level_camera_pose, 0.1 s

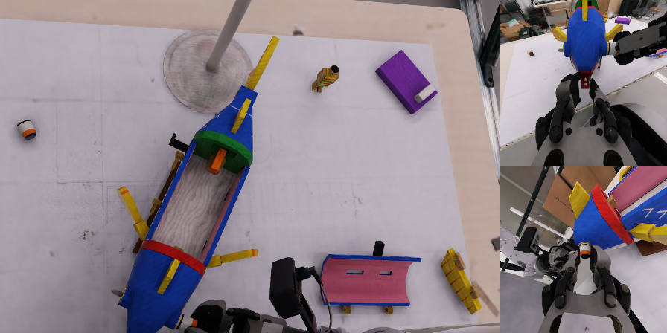R 133 736 13, -96 18 23, 29 70 66, 18. L 58 771 -16, 35 22 91, 93 3 -36, 14. Camera 852, 26 92 28, 96 -27 0
R533684253404518523529570566018 L515693246535522591593503464014

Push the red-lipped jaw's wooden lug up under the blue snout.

R533684253404518523529570566000 L515693246535522591593503464029
